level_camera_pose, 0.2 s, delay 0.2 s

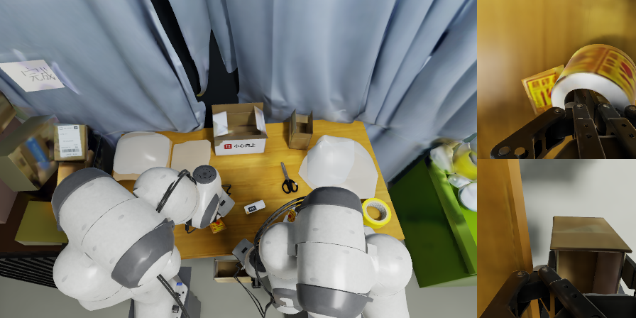R 56 1156 198, -2 100 9, 2 9 -100, 67. L -102 1076 396, -1 100 3, -10 -4 99, 8. Camera 1127, 0 86 51, 100 0 0
R514789299498600509502509400067 L475769349499600503490496599008

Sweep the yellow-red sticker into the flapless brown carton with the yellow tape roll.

R514789299498600509502509400066 L471768352498600501491499600009
